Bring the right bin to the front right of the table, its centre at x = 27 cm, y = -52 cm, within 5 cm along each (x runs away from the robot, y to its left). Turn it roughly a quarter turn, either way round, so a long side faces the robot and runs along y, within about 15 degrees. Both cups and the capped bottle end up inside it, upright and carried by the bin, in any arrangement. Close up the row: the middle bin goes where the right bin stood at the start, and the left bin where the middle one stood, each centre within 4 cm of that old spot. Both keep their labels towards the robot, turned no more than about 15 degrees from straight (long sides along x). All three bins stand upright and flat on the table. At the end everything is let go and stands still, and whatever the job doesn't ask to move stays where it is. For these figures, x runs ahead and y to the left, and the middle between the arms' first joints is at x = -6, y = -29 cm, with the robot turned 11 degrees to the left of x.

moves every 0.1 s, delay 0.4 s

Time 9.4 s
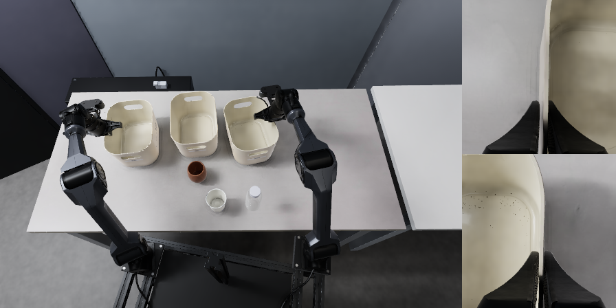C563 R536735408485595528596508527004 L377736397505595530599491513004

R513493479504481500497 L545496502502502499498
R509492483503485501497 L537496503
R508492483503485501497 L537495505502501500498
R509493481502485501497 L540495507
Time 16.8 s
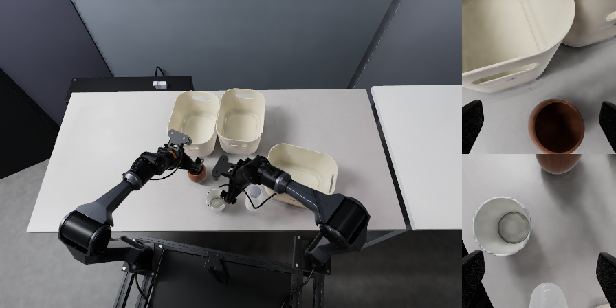C563 R493729336465592515546503589098 L459728366532580551588494454099

R486506499503501502500 L499512500500501503500
R487508499503501503500 L499512500499501503500
R489509498502501502500 L498511500499501503500
R490508499 L498510500500501503500
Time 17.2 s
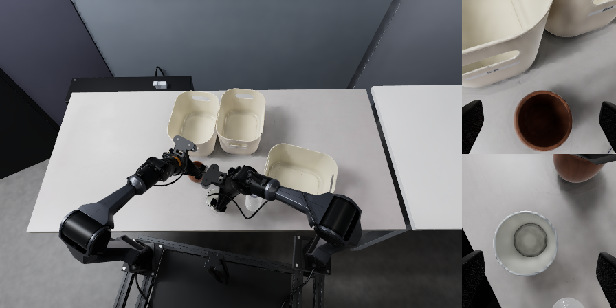C563 R486732332465592517548502588098 L462732363532580550587495451099

R491507499 L498510500500501503500
R491506499502501502500 L497510501
R491507499502501502500 L497510501500501503500
R492505500 L497507501
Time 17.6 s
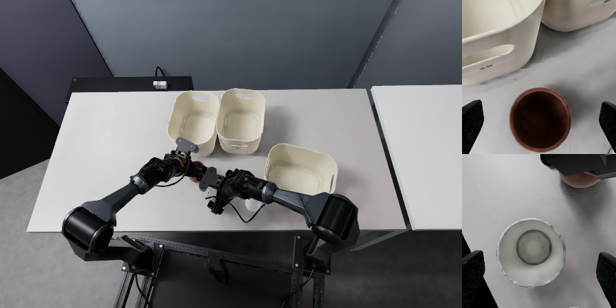C563 R484734331463591519548502587098 L463735362532582548587495451099

R494503500 L496505501
R495501501 L496503502
R495500501 L496503502
R495500501 L496503502
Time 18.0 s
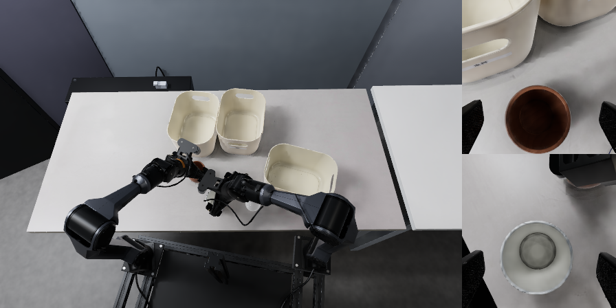C563 R483737330462591520549502587098 L464737362531583547587495450099

R495500501 L496503502
R496499502 L496503501
R497499501 L497502501
R497498501 L498501501
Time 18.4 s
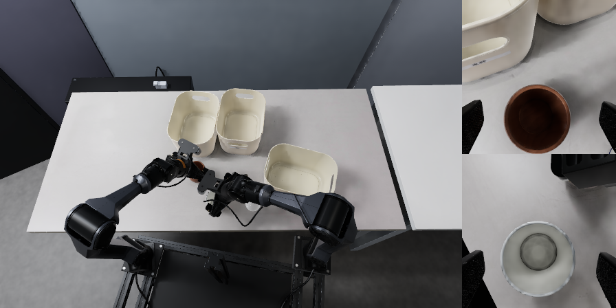C563 R482737330462590520549502587098 L464737362531583547586496450099

R498498501
R498498501
R499498501
hold
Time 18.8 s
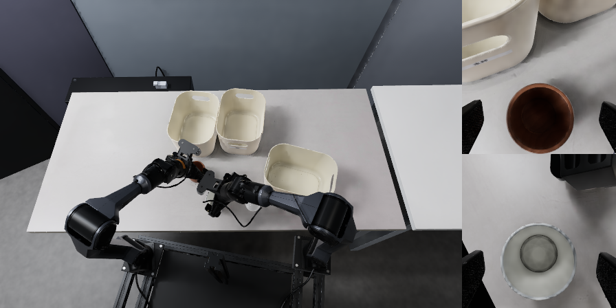C563 R482738330462590520549501587098 L463738362530583547586497449099

hold
hold
R500506500 L499506500
R499510500 L500511500
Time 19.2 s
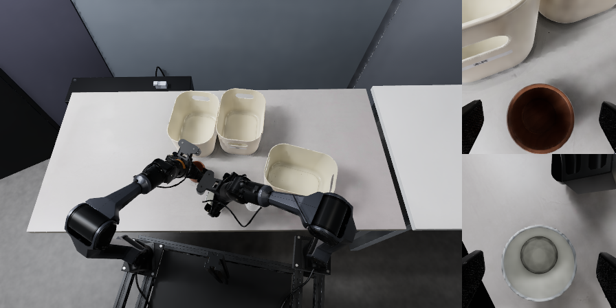C563 R481737330462590521549501587098 L463738362530583547586497449099

R500514499 L500513500
R502515498 L500511500
R504514497 L500509501
R504513497 L501508501
R504513498 L501508501
R504513498 L501508500
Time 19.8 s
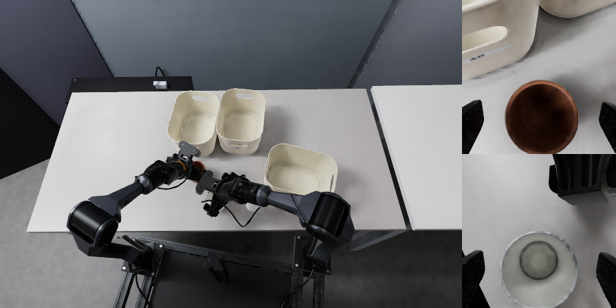C563 R480739331461589521549501587098 L463742362530583547586497449099

R503511498 L501506500
R504508497 L500503500
R504506497
R504505497
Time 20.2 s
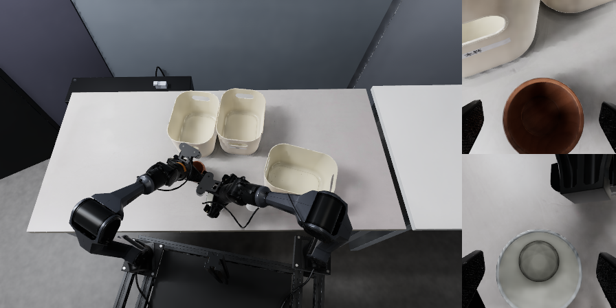C563 R480742331461589521549501587098 L463745362530583547586498450099

R504505497
R504505497
R503504498
R502502499
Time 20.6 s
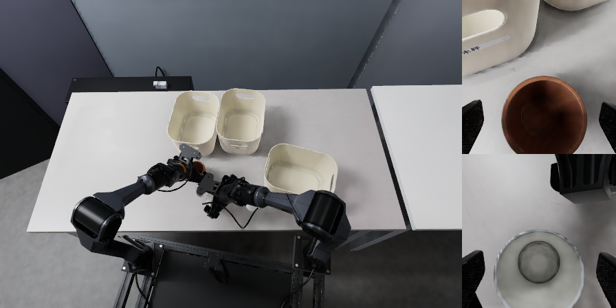C563 R480743331461589521549501587098 L463746362530583547586498450099

hold
hold
hold
hold
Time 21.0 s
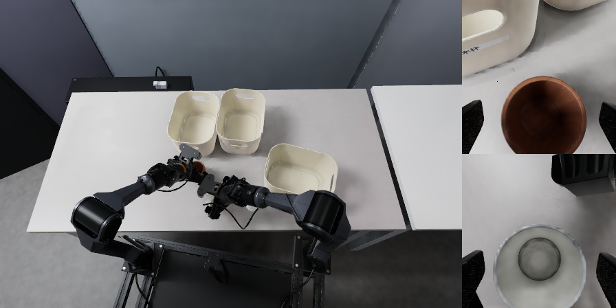C563 R481744330461590521549501587098 L463746362530583547586498449099

R500500500500500500460 L500500500500499500460
R500500500500500500460 L500500500500499500460
R500500500500500500460 L501500500500499500460
R500500500500500500460 L500500500500500500460
R500500500500500500460 L500500500500501500460
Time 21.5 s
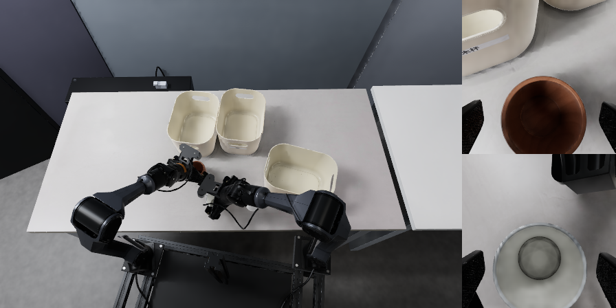C563 R481744330462590521549501587083 L463746362530583547586497449084

R500500500500500500460 L500500500500501500460
R500484500 L501484499
R500468500 L500468499
R500470500 L500470500
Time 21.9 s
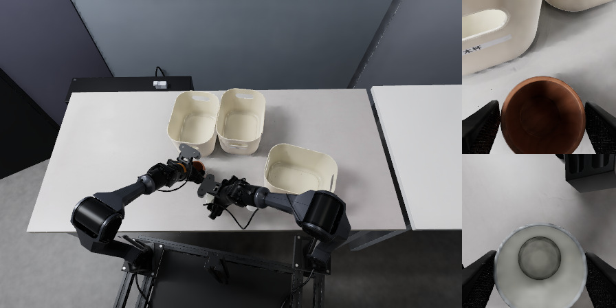C563 R481744330462590521549501587073 L463746362530583547587497450071

R499478500 L501478502
R500488500 L501489501
R500492500 L500493501
R499492501 L501492502
